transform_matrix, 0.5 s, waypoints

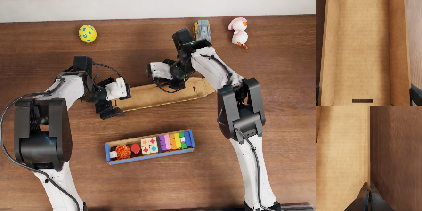R 458 10 17, -7 60 -80, 99 15 2, 3. L 396 151 14, 9 -56 -83, -99 -16 0, 82. Camera 33 30 896, 37 -1 -93, -3 -100 0
right matrix: -0.136 0.988 -0.074 0.458 0.787 0.153 0.598 0.010 0.602 0.023 -0.798 0.017; gripper: 0.003
left matrix: 0.127 -0.988 0.090 0.396 -0.816 -0.155 -0.557 0.151 0.564 -0.003 -0.826 0.014; gripper: 0.082

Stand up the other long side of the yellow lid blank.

right matrix: -0.118 0.988 -0.103 0.449 0.833 0.155 0.531 -0.002 0.540 -0.023 -0.841 -0.010; gripper: 0.000
left matrix: 0.125 -0.987 0.097 0.398 -0.824 -0.158 -0.544 0.154 0.552 -0.012 -0.834 0.012; gripper: 0.071
